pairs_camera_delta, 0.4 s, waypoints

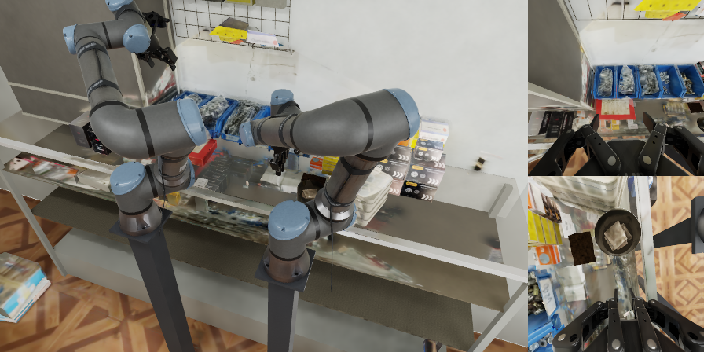R 60 -20 1368, 0 77 64, -43 58 -69, 25. L -371 -402 1336, 18 37 91, 94 20 -27, 87. Camera 978, 0 -76 -65

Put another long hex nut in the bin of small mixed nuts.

R: position x=-115 y=+0 z=+62 rotation rx=+0.0 ry=+34.5 rz=+29.0 grip=+1 | L: grip=+1
